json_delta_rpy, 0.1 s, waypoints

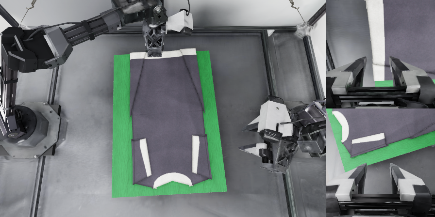R -68 -215 236, 10 53 -84, 96 -26 -5, 42. L 273 22 118, -1 3 -100, -100 -4 1, 41. Camera -156 -7 799, 29 0 -96, 0 -100 0

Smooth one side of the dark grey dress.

{"right": {"position": {"x": -1.5, "y": -1.6, "z": -2.9}, "rotation": {"roll": 4.1, "pitch": -3.2, "yaw": 6.6}}, "left": {"position": {"x": 4.6, "y": -0.2, "z": -6.2}, "rotation": {"roll": -1.2, "pitch": -0.4, "yaw": 0.0}, "grip": 0.60}}
